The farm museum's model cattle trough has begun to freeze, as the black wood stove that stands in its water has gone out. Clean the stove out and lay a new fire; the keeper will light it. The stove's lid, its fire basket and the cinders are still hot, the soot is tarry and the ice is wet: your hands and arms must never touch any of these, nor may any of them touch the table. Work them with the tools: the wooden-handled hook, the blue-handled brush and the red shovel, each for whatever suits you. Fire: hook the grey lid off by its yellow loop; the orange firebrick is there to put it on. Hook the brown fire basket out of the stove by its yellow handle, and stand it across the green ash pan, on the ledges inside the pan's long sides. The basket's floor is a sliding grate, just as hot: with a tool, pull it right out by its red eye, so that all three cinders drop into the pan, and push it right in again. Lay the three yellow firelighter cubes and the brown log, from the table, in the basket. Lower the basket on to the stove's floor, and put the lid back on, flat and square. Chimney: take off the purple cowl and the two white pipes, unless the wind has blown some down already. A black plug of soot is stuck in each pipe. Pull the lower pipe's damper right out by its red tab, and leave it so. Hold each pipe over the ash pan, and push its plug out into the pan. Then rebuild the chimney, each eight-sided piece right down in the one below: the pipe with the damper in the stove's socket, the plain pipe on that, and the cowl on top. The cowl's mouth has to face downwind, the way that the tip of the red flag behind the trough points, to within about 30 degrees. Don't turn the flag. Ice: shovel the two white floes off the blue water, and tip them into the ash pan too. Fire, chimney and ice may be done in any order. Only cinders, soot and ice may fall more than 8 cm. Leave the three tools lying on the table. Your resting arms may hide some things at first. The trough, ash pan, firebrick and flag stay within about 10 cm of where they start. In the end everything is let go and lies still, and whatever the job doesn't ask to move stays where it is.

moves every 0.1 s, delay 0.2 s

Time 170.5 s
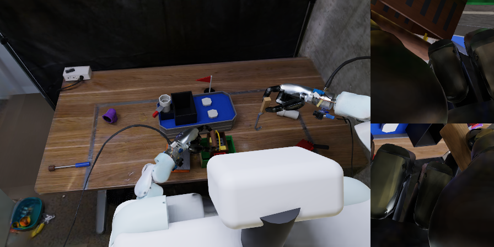C554 R571677398411543485515495401015e651676293 L526730395581558510488500599072e455708267

hold
hold
hold
hold
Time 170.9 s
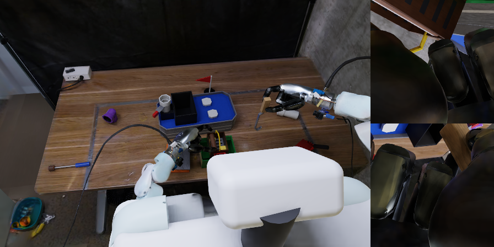C554 R571677398411543485515495401015e651676293 L526730395581558510488500599081e455708267

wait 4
R488495500 L491492499
R476489499 L482483498
R467487497 L474478500
R466489497 L471479501500500502500
R466493496 L468482504500500503500
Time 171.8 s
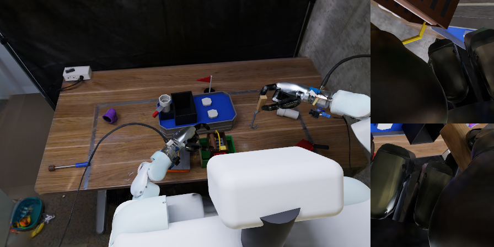C554 R564674398410542485514495401015e652675296 L521725394582557509488501599081e453707267

R465495496 L467483506500499504500
R464498495 L466485508500499504500
R464500495 L467484508501500504500
R465503495 L466485509501499504500
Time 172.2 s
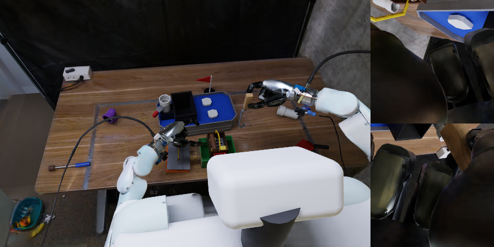C554 R549672397410542486514495401015e653672304 L507718396579560508488502599081e446705268

R465506495 L466484509501499504500
R466509495 L466485510500499504500
R467512494 L465486511500499504500
R468515495 L465487511500499504500e480491511
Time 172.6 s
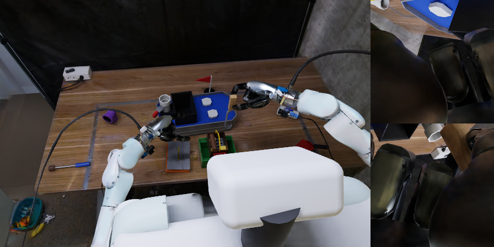C554 R537673396410542486514495401015e653669311 L496713398577564509488501599081e441703271

R469517495 L465487511500499504500e480490511
R482511496e495505513 L465488511500499505500
R493504496e496509503 L465488511500499504500
R498498500 L466488510501500504500
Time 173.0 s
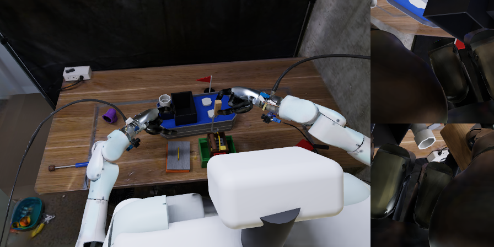C554 R527679395411543484515495401015e653667318 L483708402573567509487501599081e434700275

L465489511500499504500
L465489511500499504500
L465489511500499504500
L465490510500499504500
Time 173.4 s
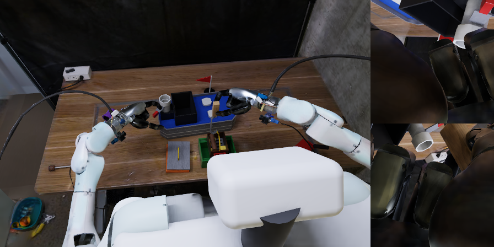C554 R527679395411542485515495401015e652668319 L470704405570571509487501599081e428697280

L465490510500499504500
Re498506498 L465490510500500503500
Re498507498 L464490510500500503500
L463491510500499504500
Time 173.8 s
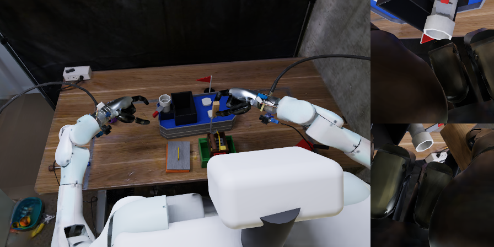C554 R527679395411543485515495401015e652669319 L457700409567574508487501599081e423692285

L464491509500499504500
L478494506
L481494505500499502500
L480495504e490488505
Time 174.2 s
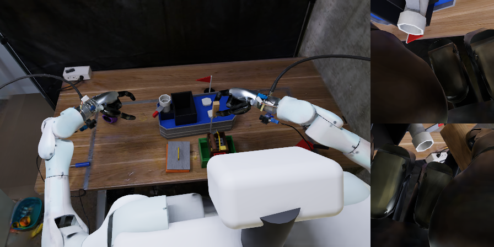C554 R527679395411543485515495401015e651670319 L443698412563577508486501599081e418687290

L478495505500500502500e490487506
L486498503
L490498502
L490498502
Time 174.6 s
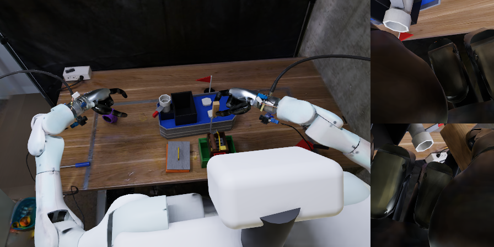C554 R527679395411543485515495401015e651670319 L437696413562578508486500599081e416684292

L489498502500499501500
L491498501
L492498501
L492498502
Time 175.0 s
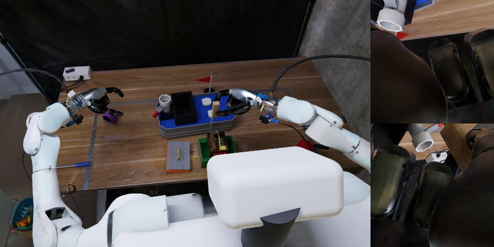C554 R527679395411543485515495401015e651670319 L433696414562578509485500599081e415683293

L492498502
L493499501
L496499500
hold
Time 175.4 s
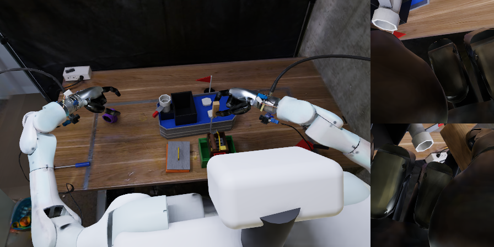C554 R527679395411543485515495401015e651670319 L431695414561578509485500599081e415682294

hold
hold
R500508499500501501490
R501515499
R501523498
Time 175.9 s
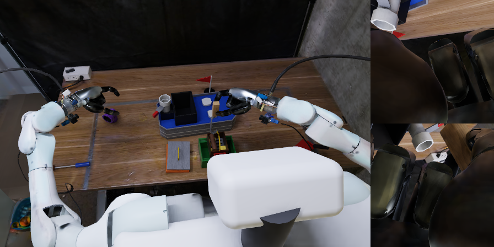C554 R527679395411543486514496401015e651670318 L430695414561578509485500599081e415682294

R501525499
R501526499
R500526499
R507518500
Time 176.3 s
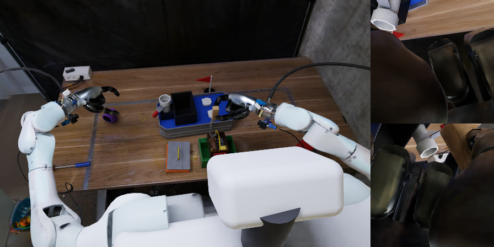C554 R527689395410542486514497401015e651672313 L430695414561578509485500599081e414682294

R513508500
R518502503
R518501504
R512495503
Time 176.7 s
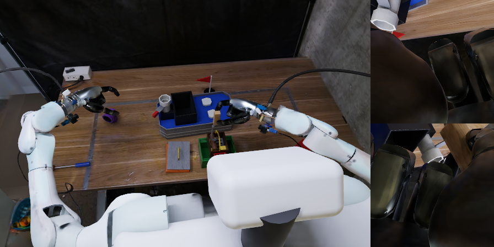C554 R530691395410542485515496401015e652672310 L430695414561578509485500599081e414682294

R505487501
R501481500
R500478501
R499472503
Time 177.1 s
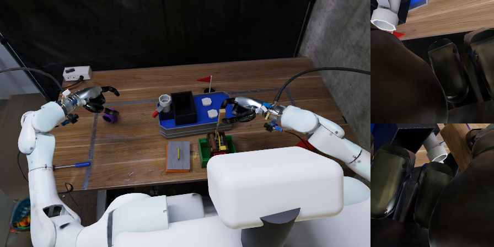C554 R533687395410542485514494401015e653671310 L430695414561578509485500599081e414682294

R497465504
R488460513
R480460522503499500490
R475462528504499500490
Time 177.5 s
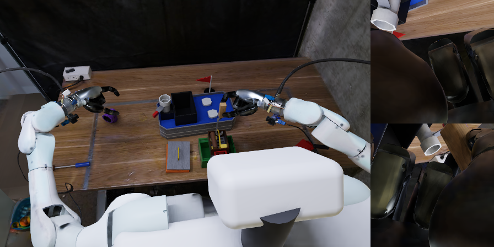C554 R530676397410541484514492401015e651667319 L430695414561578509485500599081e414682294

R475463532504499500490e484488558
R476466531503499500490e479496553
R476467528503499501490
R477472527503499501490
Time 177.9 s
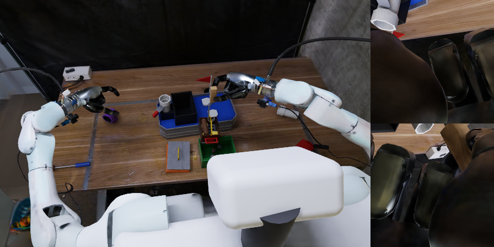C554 R521667408411542484515493401015e646663338 L430695414561578509485500599081e414682294

R477476528
R477481529502499501490
R478483530
R479488530501498501490
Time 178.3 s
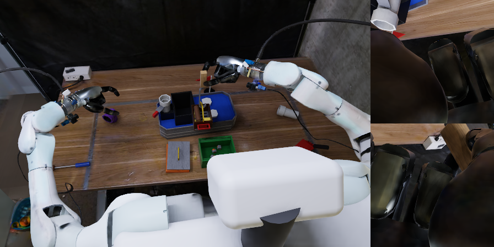C554 R512660419411542484516495401015e637663352 L430695414561578509485500599081e414682294

R478490530
R479494532
R481496531
R488497519
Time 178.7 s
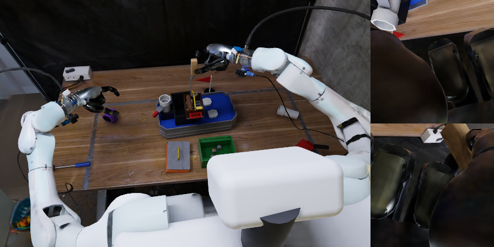C554 R505659431411542482517495402015e629662361 L430695414561578509485500599081e414682294

R490499516
R490500517
R490501518
R493499513500499500490
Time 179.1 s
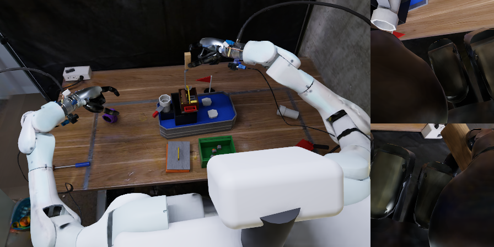C554 R501660437411542482517495402015e624661365 L430695414561578509485500599081e414682294

R494499510
R495499510
R496499508
R497499508
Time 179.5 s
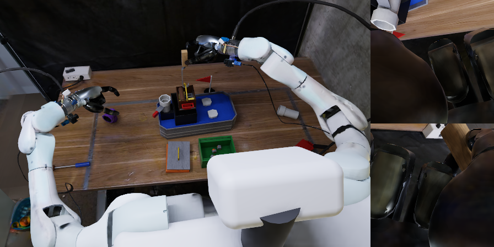C554 R498661442411542481518494402015e620661368 L430695414561578509485500599081e414682294

R497498508
R496499507
R496499507
R498498505
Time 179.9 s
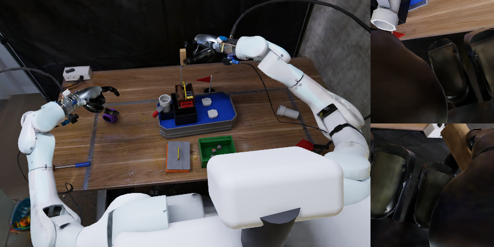C554 R497662445411542481518494402015e618661369 L430695414561578509485500599081e414682294

R499497502
R500496501
R500496501
R500496501
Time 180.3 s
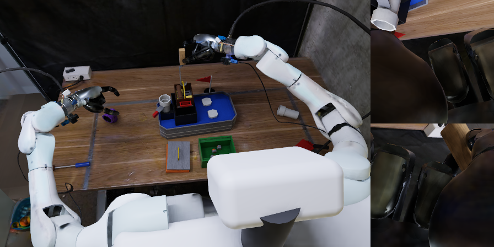C554 R497662445411542481518494402015e618661369 L430695414561578509485500599081e414682294

R500496501
R500496501
R500497501
R500498501
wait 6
R499501499500497500490
R497502498500495500490
R498514499500497500490
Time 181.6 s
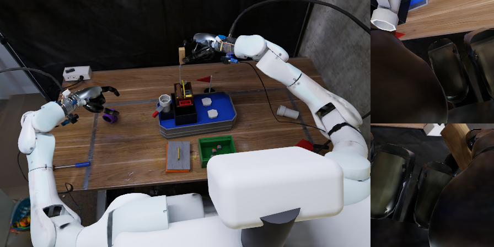C554 R496661445411542480520495402015e617661369 L430695414561578509485500599081e414682294

R499525499
R500533498
R501535499
R501534499
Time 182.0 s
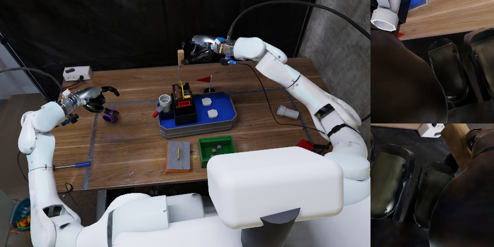C554 R495667445412541478523497403015e617663368 L430695414561578509485500599081e414682294

R501533499
R501534498
R501533498
R501532498
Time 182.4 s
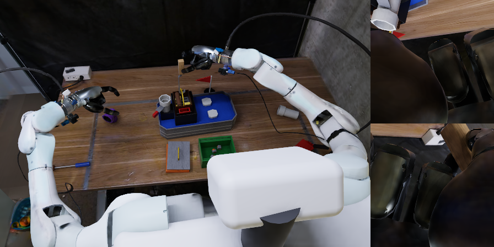C554 R495679446412541478523497403015e618668365 L430695414561578509485500599081e414682294

R501528498
R501522498
R500517498
R500515498
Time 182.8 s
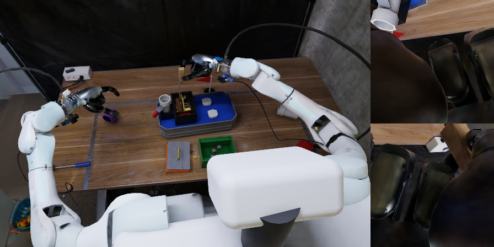C554 R496688446412542478522496403015e618671364 L430695414561578509485500599081e414682294

R499511498
R499510498
R499510498
R499510498
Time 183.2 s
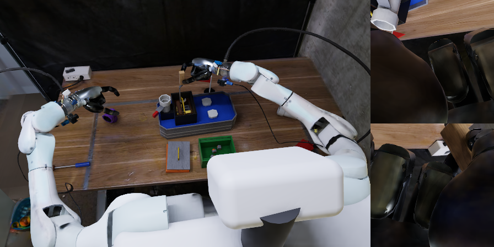C554 R496691446412542478522496403015e618672363 L430695414561578509485500599081e414682294

R499510498
R499510498
R499510498
R499508497
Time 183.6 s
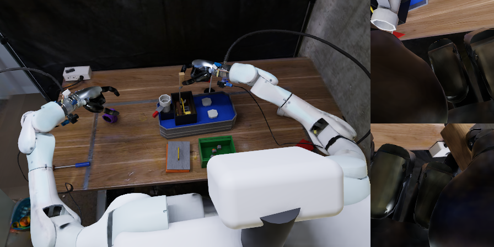C554 R496693446412542478522496403014e617673363 L430695414561578509485500599081e414682294

R499505497
R499503497
R499503498
R499503498
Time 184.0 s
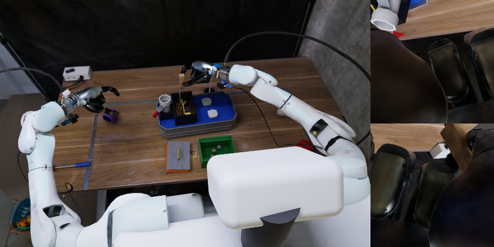C554 R495695445412542478523496403014e617673362 L430695414561578509485500599081e414682294

R499503498
R499503498
R499503498
R500502498
R500502498
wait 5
R501506501
R502511501
R502515501
R501516501
R495510500
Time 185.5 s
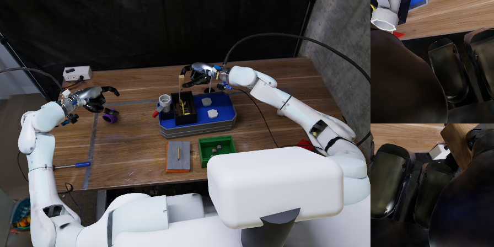C554 R496698446412541478523496403014e617674362 L430695414561578509485500599081e414682294

R489505498
R485501496
R484500497
R489485498
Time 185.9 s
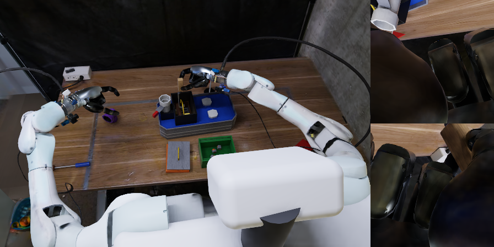C554 R493700445412542478522495403014e615675362 L430695414561578509485500599081e414682294

R495470500
R500462495
R502462490
R503473479501501500490
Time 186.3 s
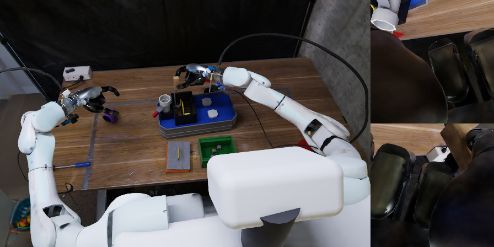C554 R490691443412542478522495403014e615674363 L430695414561578509485500599081e414682294

R504480472501502500490
R502488466500502500490
R501493465500503500490
R500498464500503500490
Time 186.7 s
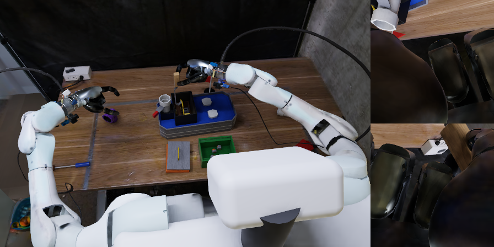C554 R491683433411542480520496402014e619673361 L430695414561578509485500599081e414682294

R499502463499502500490
R497507463499502500490
R496510464500503500490
R495514464500503500490
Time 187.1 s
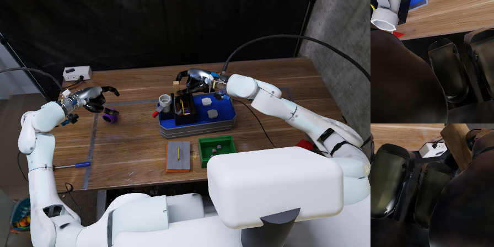C554 R491683420411542484515496401014e622676357 L430695414561578509485500599081e414682294

R494517465499502500490
R493521465499502500490
R492522467499502500490
R492522469498502500490
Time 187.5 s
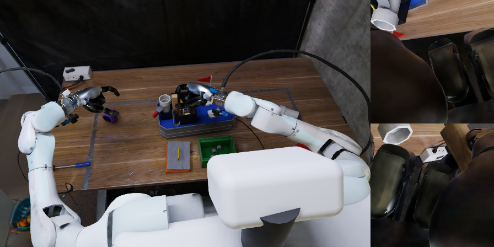C554 R489690406410542490510497401014e622683351 L430695414561578509485500599081e414682294

R493520475
R494516480499501500490
R496510488
R496508489
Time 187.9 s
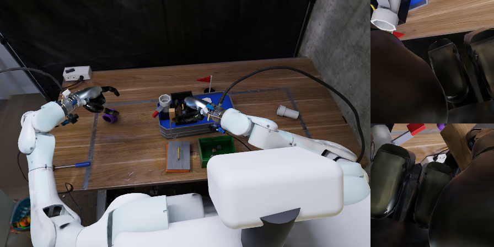C554 R487696398410542492507496400014e620688348 L430695414561578509485500599081e414682294

R497508492500501500490
R497509491
R497508491
R498506493
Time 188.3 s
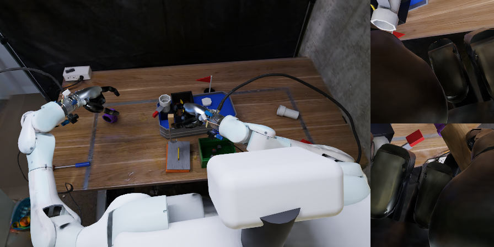C554 R486699395410542492506495400014e619690346 L430695414561578509485500599081e414682294

R498506494500501500490
R497506494
R497506493
R498504496
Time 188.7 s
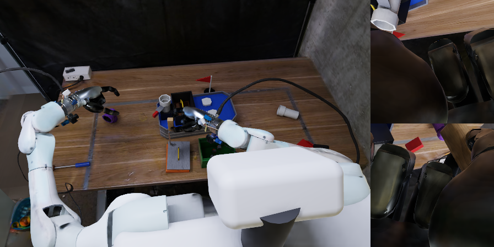C554 R485701392410542493505496400014e619691344 L430695414561578509485500599081e414682294

R499502499
hold
hold
R499508499
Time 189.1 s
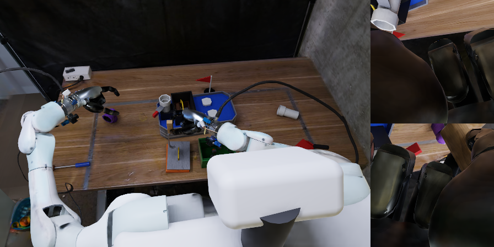C554 R485702392410542493505495400014e618692343 L430695414561578509485500599081e414682294

R499515499499501500490
R500523498
R500524499
R501526499
R502526499
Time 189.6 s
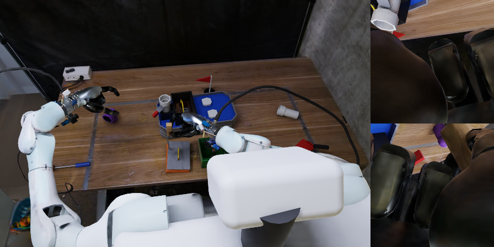C554 R484708391409541494505495400014e619693341 L430695414561578509485500599081e414682294

R508518499
R515508500
R518502501
R518500501
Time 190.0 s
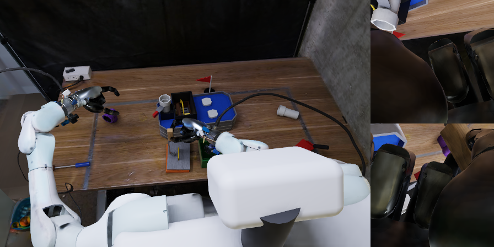C554 R488714391409542493505495400014e623693337 L430695414561578509485500599081e414682294

R511494500
R505486501
R501479501
R500474502
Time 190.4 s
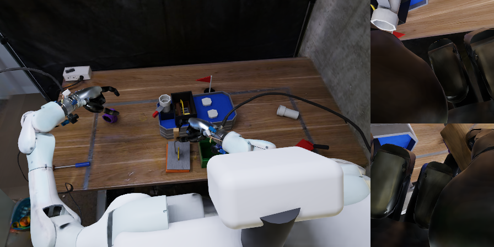C554 R491713391410542493504494400014e626691337 L430695414561578509485500599081e414682294

R501467502
R503461503501499501490
R509453507502497501490
R515449511502496501490
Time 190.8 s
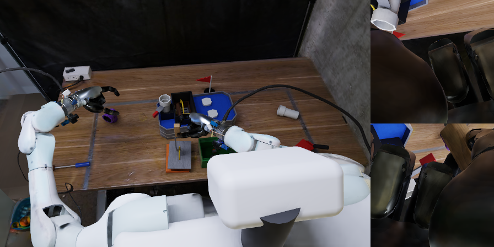C554 R492703390410543492505493400014e626689340 L430695414561578509485500599081e414682294

R520447519502497501490
R522448522502497500490
R522452529503497500490
R522455535503497501490
